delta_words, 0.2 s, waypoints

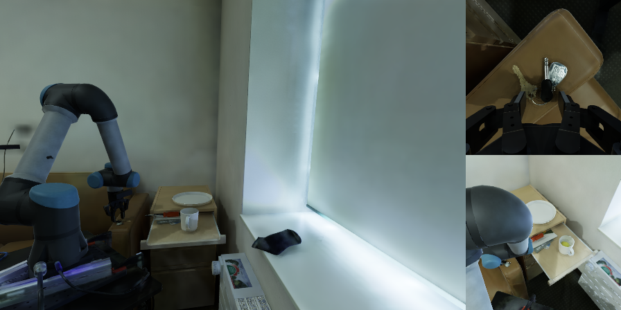R -613 507 1208, 3 100 4, -50 5 -86, 43. Camera 523, 0 13 99, 100 -2 0

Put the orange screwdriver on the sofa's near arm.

R right 1 up 18 tipaway 0 open 1
